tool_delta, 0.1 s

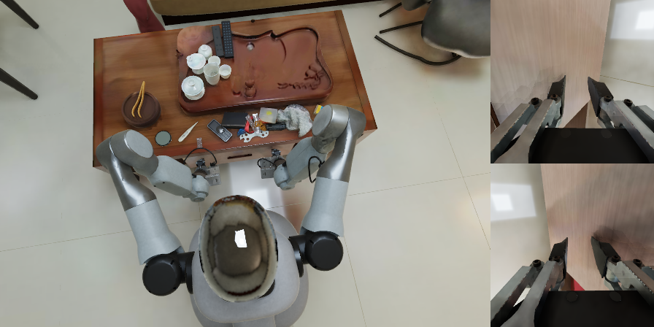R 138 1244 380, -7 81 59, -12 -59 80, 30. L -207 1244 331, -8 81 58, 11 59 -80, 29. Camera 1398, 0 97 25, 100 0 0

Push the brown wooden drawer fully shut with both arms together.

R501506502499500500501 L500492502502500500501
